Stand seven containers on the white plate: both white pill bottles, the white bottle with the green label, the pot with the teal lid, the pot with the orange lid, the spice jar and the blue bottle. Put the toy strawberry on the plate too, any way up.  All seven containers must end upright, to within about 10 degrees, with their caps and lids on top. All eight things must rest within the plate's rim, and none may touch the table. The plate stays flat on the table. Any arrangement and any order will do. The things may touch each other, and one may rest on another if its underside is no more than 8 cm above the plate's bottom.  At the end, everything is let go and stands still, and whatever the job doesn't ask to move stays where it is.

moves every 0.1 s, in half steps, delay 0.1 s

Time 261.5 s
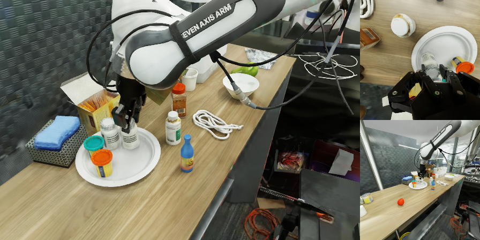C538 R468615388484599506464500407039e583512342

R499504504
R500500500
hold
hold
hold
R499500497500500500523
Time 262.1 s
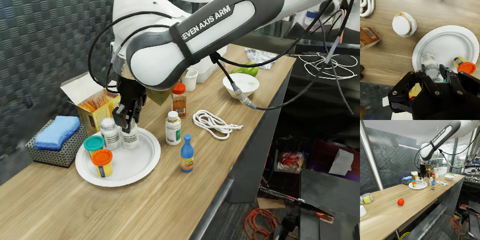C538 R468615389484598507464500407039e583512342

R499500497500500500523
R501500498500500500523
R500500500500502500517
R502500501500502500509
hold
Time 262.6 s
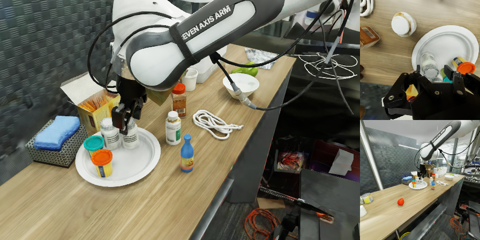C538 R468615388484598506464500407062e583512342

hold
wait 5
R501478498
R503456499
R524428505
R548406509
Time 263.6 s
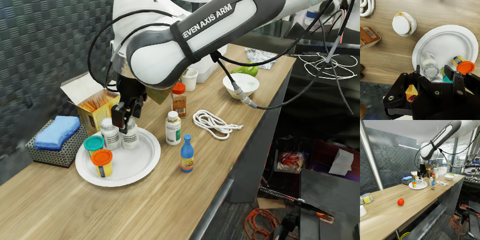C538 R468612389482598507464500407062e585510341

R579416512
R602436512
R612460509496496494500
R611480505496494494495
R602492501495494496495
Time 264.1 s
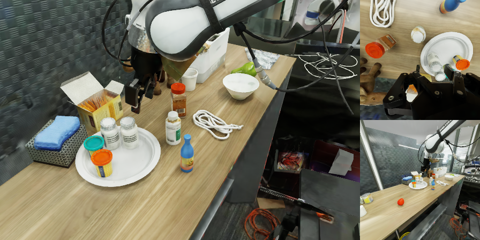C538 R480601394483598509462501408060e595504339

R586496498495496496500
R570496496494496498500
R553494496496496500500
R538502495495496502500
R527506495495496502500
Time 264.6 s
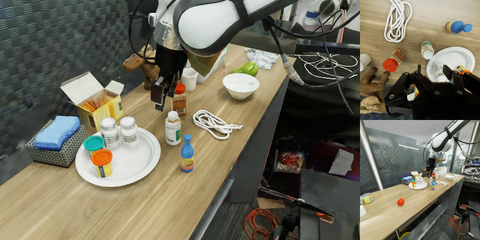C538 R492601395485599509462502408056e602501336

R518512496495496502500
R514514497495494502500
R511512498497494503500
R511512500496496505500
R509506499496496505500
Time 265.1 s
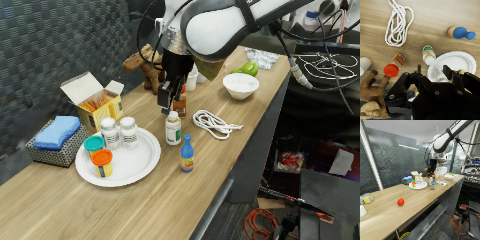C538 R495604394485599508462502407056e604501336

R507502498497496503500
R505496498495496502500
R503494497495496502500
R503492499497496503500
R503492499497496503500
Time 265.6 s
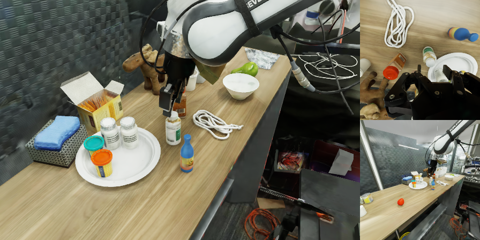C538 R495605394485599508463502407056e604500336

R503492499
R503496497
R501498496
R500500496
R498502495
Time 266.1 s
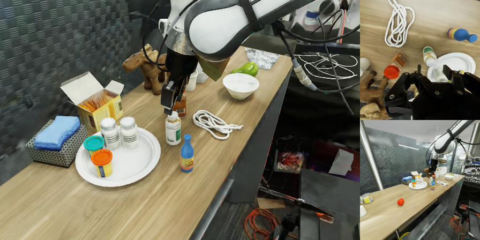C538 R496604395483598506464500407056e605500336

R497502497
hold
hold
hold
hold
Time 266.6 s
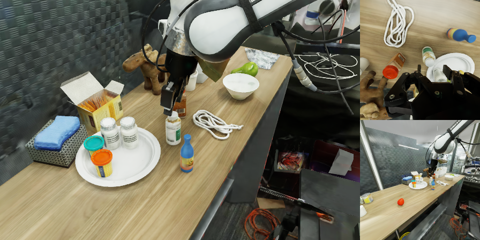C538 R496604394484598506464500407056e604500336

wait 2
R498516499
R498534499
R497542501
R497546503
R495538502
R494530504
R492520504
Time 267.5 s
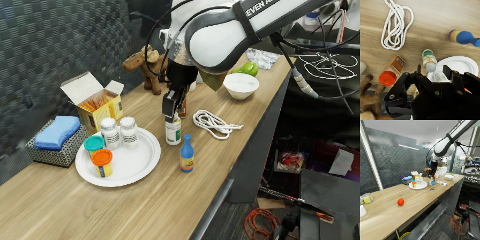C538 R496611394484599506464500407056e603501336

R492516504
R495510502499502502460
R495508502500502500460
R495506502500500500460
R495506502500500500460
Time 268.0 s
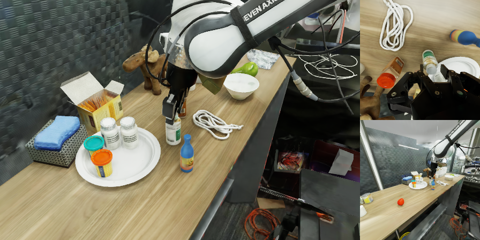C538 R496612394484599506464500407036e602501337

R495506502500500500464
R495506502500500500472
R495506502500500500473
R495506502500500500473
R495506502
R495506502
R495506502
R497506501
R497482501
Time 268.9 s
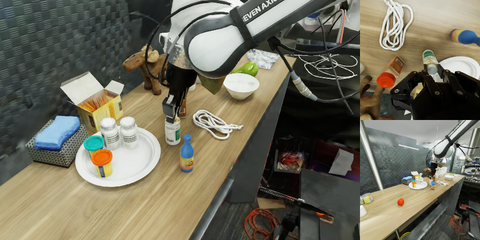C538 R496612394484598506464500407027e602501337

R498458499
R500416500
R503376499
R494348483
R484332468
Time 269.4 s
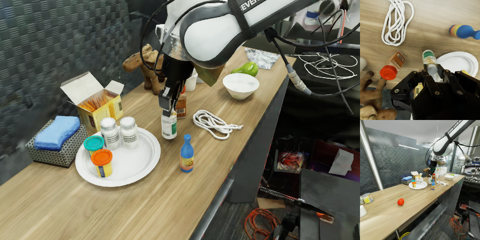C538 R493603395483598506464500407027e602501336

R467362450
R454398438
R447432436
R465458455500504494490
R466472466500504494490
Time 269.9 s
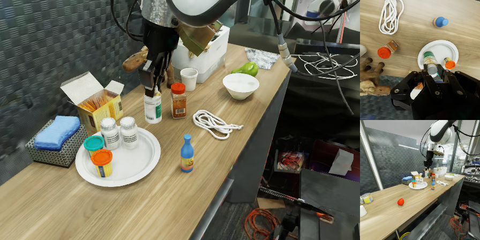C538 R482586385481598505466498406027e603501334

R469476474502504494490
R468476476502504494490
R473474475503504492490
R478472479503504492490
R488478487505504493490
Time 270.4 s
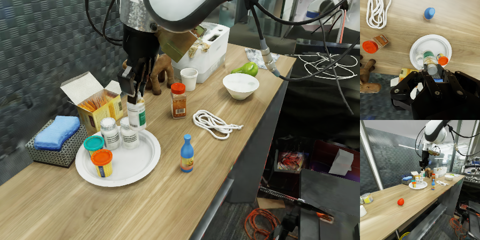C538 R473587379481598504465497406027e597503335

R496484492504504495490
R503488497504504495490
R507490498504504495490
R504488500504504495490
R503488499505502498490
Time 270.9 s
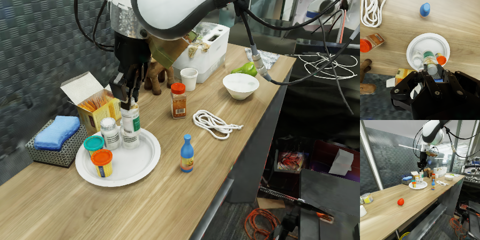C538 R472590377483598504465497406027e595504335

R503484499505502498490
R504480501505502498490
R505474504505504498490
R504472506504504500490
R507472505504504500490
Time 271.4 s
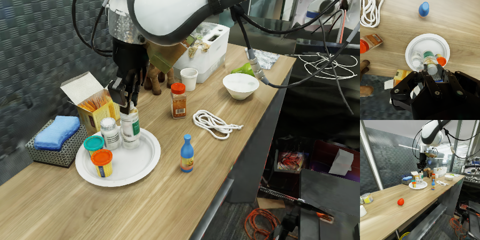C538 R471591377483599503465497406027e594504335

R509472505504504500490
R509474503
R513480500
R515486499
R513492499
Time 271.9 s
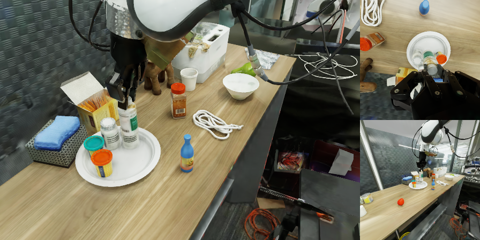C538 R471588377483598506464499407027e594504335

R511498500
R506502500
R504506500
R503506499
R503506499
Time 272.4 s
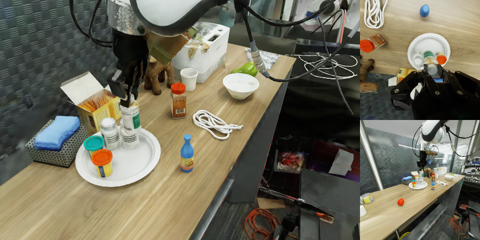C538 R472587377484598506463499407027e595504335

R501504498
hold
hold
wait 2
R501520503
R503542503
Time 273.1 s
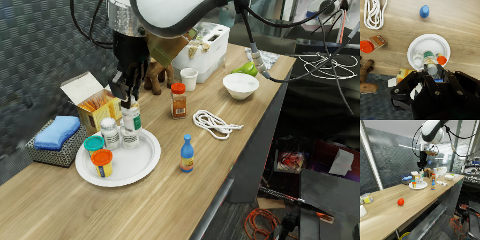C538 R473588377484599505463499407027e595504335

R503560503
R499570504
R495576509
R491572512
R491554514
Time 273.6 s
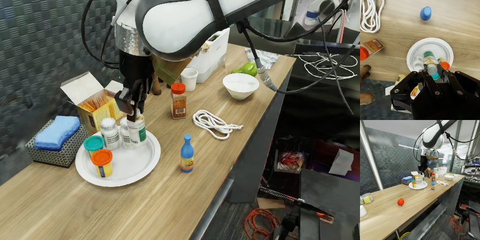C538 R475599377485599505463499407027e594504335

R491544514
R492536516
R492534516
R492530516
R493528514
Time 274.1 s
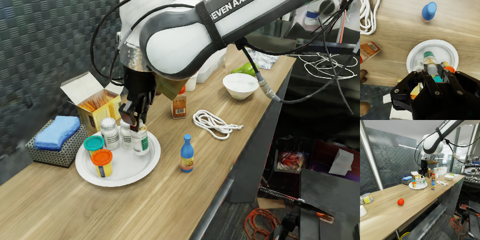C538 R476606378485599505462499407027e592505337

R491520514
R490520511503496503490
R490520511503496503490
R488524510503496503490
R488522510
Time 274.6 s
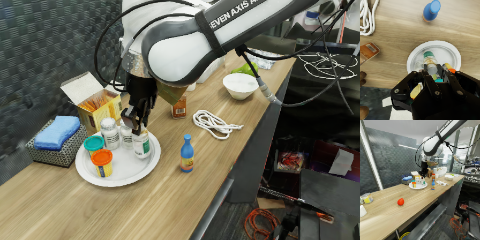C538 R476609378485599505462499407027e592506337

R488518510
R488512510
R488508510
R488506510
R490504509
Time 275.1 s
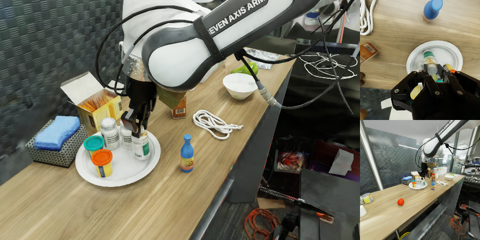C538 R475611379485599506463499407027e591506337

R493504508
R496502505
hold
R496498499
R497498497
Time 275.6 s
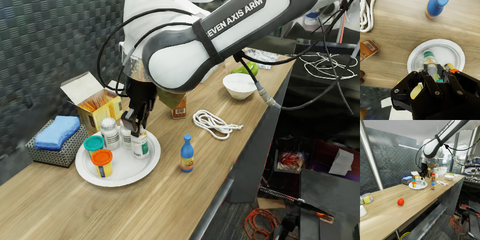C538 R475612380484598506464500407027e590506338

R497498497
hold
hold
hold
hold
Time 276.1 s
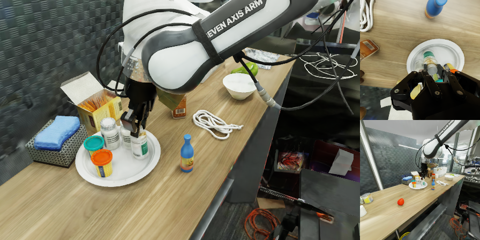C538 R474611380484598506464500407027e590506337

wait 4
R501502498500500500521
R501502498500500500521
R501500498500500500521
R500500500500500500515
R501500498500500500506
